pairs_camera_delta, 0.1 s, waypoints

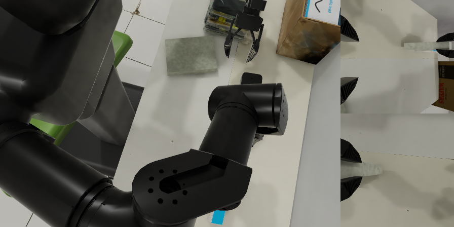R 194 70 802, 8 27 96, 98 15 -12, 22. L 227 -185 926, -20 92 34, -96 -25 11, 59. Camera 969, 0 -28 -96

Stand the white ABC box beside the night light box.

R: position x=+10 y=-1 z=+8 rotation rx=-2.7 ry=-1.8 rz=+4.4 grip=-22 | L: position x=+0 y=+0 z=-1 rotation rx=+0.1 ry=+0.0 rz=+0.0 grip=+1
